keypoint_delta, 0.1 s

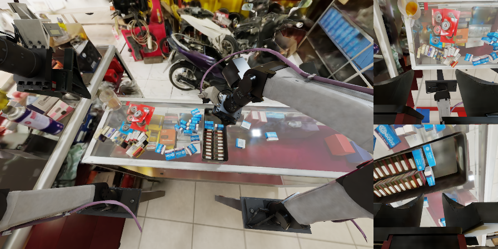R 157 449 265, -27 95 14, 37 -3 93, 38. L -334 250 242, 5 88 47, 100 -1 -8, 87. Camera 550, -2 88 48, 100 2 0

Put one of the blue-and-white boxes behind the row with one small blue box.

R512483508513508521566504503 L500500500500500500500500500
